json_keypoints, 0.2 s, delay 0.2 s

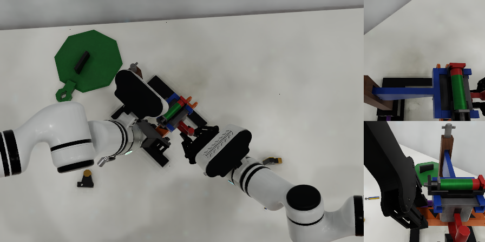R 358 -40 128, 61 48 -64, 63 -78 2, 12. L 358 24 147, 23 -26 -94, -77 -64 -1, 32. Camera 111 -3 1038, 29 -3 -96, -9 -100 0
{"right": {"points": [285.6, -97.2, 204.5, 348.2, -27.4, 127.9, 368.4, -52.1, 128.5]}, "left": {"points": [330.1, 55.7, 259.4, 338.0, 7.6, 146.8, 377.8, 40.5, 147.3]}}

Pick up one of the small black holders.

{"right": {"points": [271.3, -108.7, 219.5, 329.6, -33.3, 142.9, 358.5, -68.8, 143.7]}, "left": {"points": [329.5, 60.2, 270.5, 338.4, 13.3, 157.5, 377.6, 46.0, 158.6]}}
